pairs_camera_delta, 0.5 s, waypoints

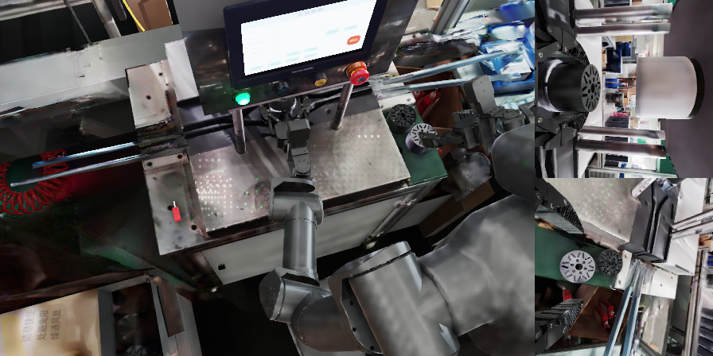R 437 -135 1095, -32 -18 93, 86 -47 20, 105. L 35 -229 1106, -20 -91 38, 98 -18 7, 74. Camera 1423, 0 -38 -93

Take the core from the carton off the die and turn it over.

R: position x=+0 y=+0 z=+0 rotation rx=-0.1 ry=+0.0 rz=+0.0 | L: position x=+6 y=+10 z=-36 rotation rx=+1.8 ry=-0.2 rz=+0.1 grip=-14
